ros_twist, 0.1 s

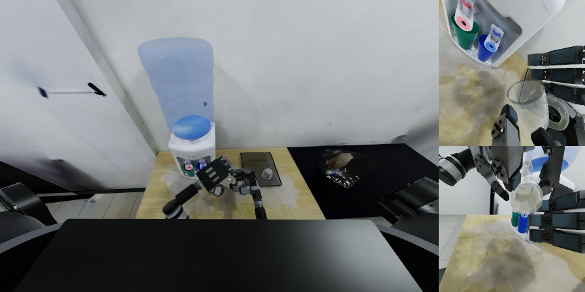R 342 -72 241, 1 96 -27, -79 17 58, 43, tips -108 -61 134, -122 -128 133, -84 -129 132, -61 -148 126. L 359 -23 246, 29 -1 -96, 93 -24 28, 46, tips -108 57 137, -124 131 130, -90 139 131, -60 149 125. Base. Camera 40 1 891, 66 0 -75, 0 -100 1

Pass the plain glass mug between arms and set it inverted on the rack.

right_twist: {linear: {x: -0.009, y: 0.008, z: 0.013}, angular: {x: 0.05, y: -0.02, z: 0.04}}
right_gripper: {position: 0.042}
right_thumb: {thumb_x: 0.000, thumb_y: 0.000, thumb_z: 0.000}
right_index: {index_x: 0.000, index_y: 0.000, index_z: 0.000}
right_middle: {middle_x: 0.000, middle_y: 0.000, middle_z: 0.000}
right_ring: {ring_x: 0.000, ring_y: 0.000, ring_z: 0.000}
left_twist: {linear: {x: -0.013, y: -0.014, z: -0.005}, angular: {x: 0.00, y: 0.03, z: -0.01}}
left_gripper: {position: 0.044}
left_thumb: {thumb_x: 0.000, thumb_y: 0.000, thumb_z: 0.000}
left_index: {index_x: 0.000, index_y: 0.000, index_z: 0.000}
left_middle: {middle_x: 0.000, middle_y: 0.000, middle_z: 0.000}
left_ring: {ring_x: 0.000, ring_y: 0.000, ring_z: 0.000}
cmd_vel: {linear: {x: 0.000, y: 0.000}, angular: {z: 0.00}}
